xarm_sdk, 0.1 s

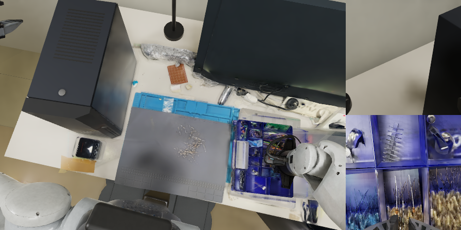R 270 -377 117, 0 1 -100, 100 5 0, 7. L 456 498 370, 71 -41 -57, -51 -86 -1, 80. Camera 160 -43 910, 23 6 -97, 24 -97 0
right.set_servo_cartesian([269.6, -377.3, 117.1, 179.8, -0.4, 93.1])
right.set_gripper_position(78)
left.set_servo_cartesian([456.4, 497.8, 370.0, -179.4, -55.2, -31.0])
left.set_gripper_position(850)

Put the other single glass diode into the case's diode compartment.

right.set_servo_cartesian([270.0, -377.3, 117.0, 179.7, -0.4, 93.1])
right.set_gripper_position(64)
